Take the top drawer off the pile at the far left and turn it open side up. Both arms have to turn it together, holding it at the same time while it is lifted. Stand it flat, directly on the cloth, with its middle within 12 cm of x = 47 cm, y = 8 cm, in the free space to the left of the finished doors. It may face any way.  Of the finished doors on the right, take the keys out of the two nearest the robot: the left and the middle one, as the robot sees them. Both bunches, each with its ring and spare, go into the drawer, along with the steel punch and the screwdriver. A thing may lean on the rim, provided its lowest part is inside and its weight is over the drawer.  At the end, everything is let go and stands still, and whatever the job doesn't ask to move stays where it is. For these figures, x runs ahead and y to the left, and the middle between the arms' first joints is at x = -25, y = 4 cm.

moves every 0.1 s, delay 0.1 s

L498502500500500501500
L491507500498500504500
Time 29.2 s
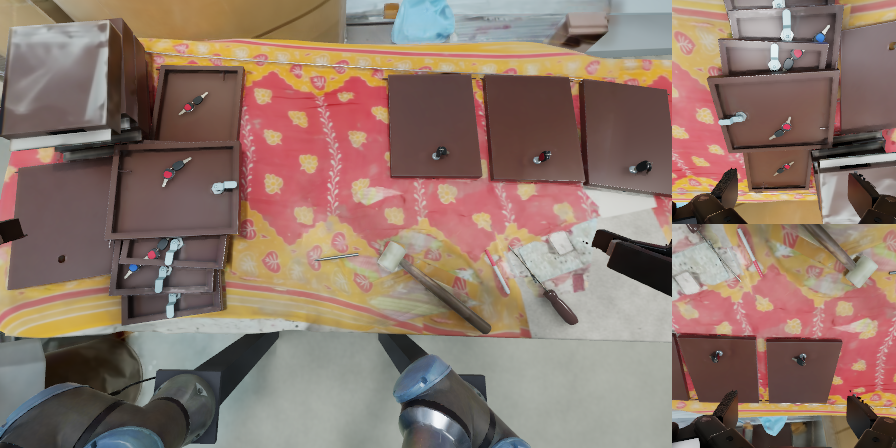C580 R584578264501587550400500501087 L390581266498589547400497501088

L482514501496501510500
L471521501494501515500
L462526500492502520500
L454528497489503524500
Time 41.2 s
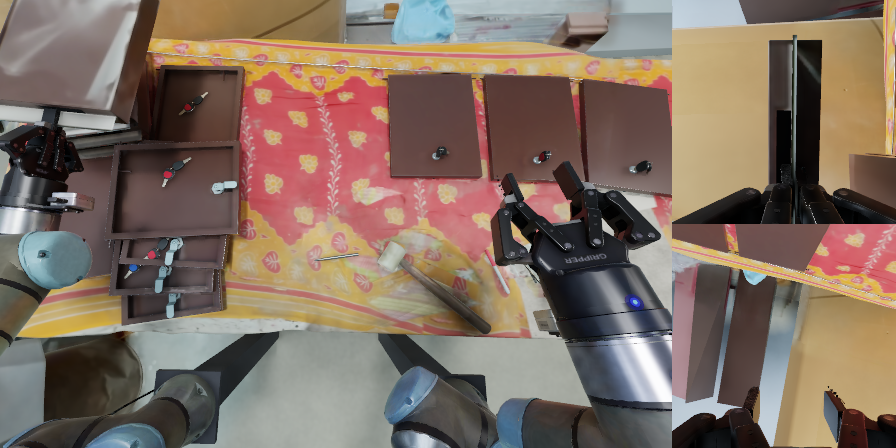C580 R554574282491526596403518486055 L370608322507496600497600504005

R490501506508499499500 L511492498
R490501506508499499500 L512492499500503500495
R489501507508499499500 L512492498
R487501508509500499500 L514490498500503500495
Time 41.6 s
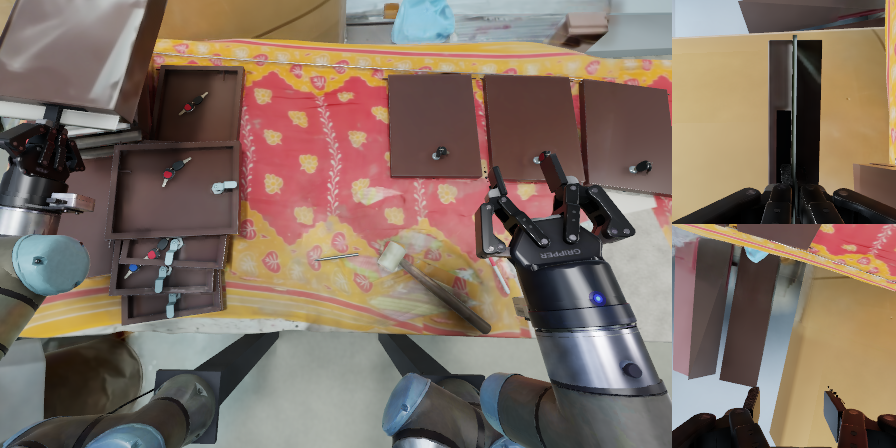C580 R551574284490517598403520487055 L373606321510496599497600504005

R488501508509500498500 L514490497500503499495
R490501506507500499500 L510493498
R490501506507499499500 L511492498500502500495
R489501506508500499500 L512492498500502500495
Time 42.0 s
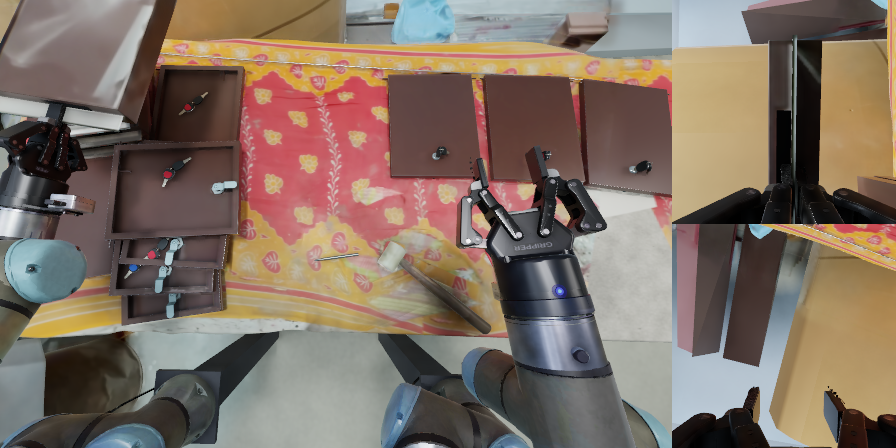C580 R547574287490506599403524489055 L378602320514496599498600504005

R487501507510500499500 L514491498500503500495
R487501507510500499500 L514491498500503500495
R490501506508500499500 L511492498
R490500506507500499500 L512492498500503500495
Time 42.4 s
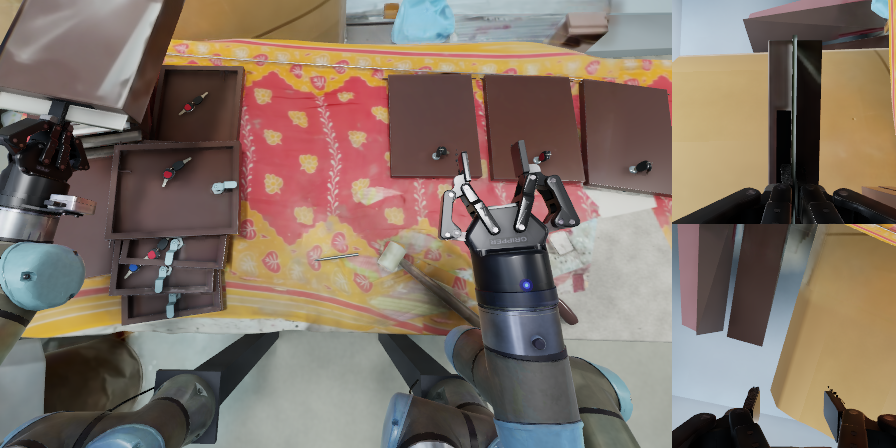C580 R542574290490493599404526492055 L383599319517496598498600504005

R490500506508501499500 L511492498
R487500507510500498500 L514491498500503500495
R487501507510501498500 L514491497500503500495
R490500506507500499500 L511494498
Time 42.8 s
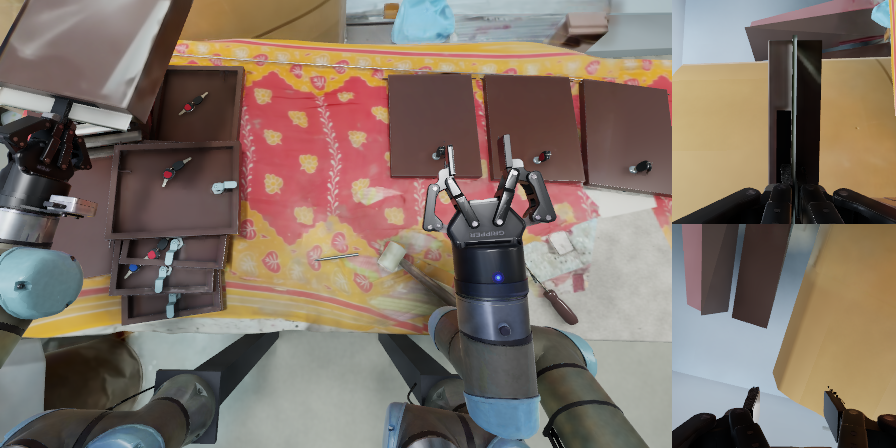C580 R538574292490483598404529495055 L388596318520496598499600504005

R490501506507501499500 L511493498500503500495
R490500506508500499500 L512493498
R487501507510501498500 L514491498500503500495
R487501508510501499500 L515491498500503499495
